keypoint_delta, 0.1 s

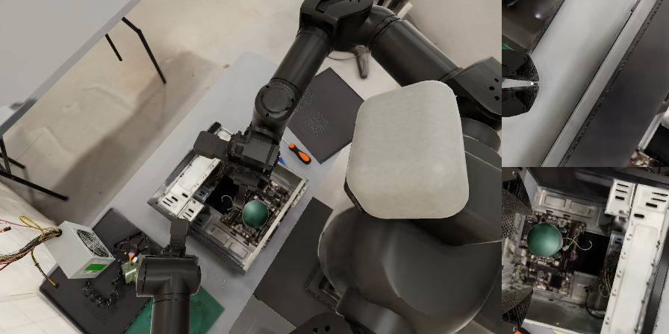R -12 731 220, -8 100 3, 35 0 94, 92. L -204 971 34, 1 99 14, 100 0 -8, 5. Camera 985, 0 93 35, 100 0 0

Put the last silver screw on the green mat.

R500500500498500496502500504 L500500500495500500505500499
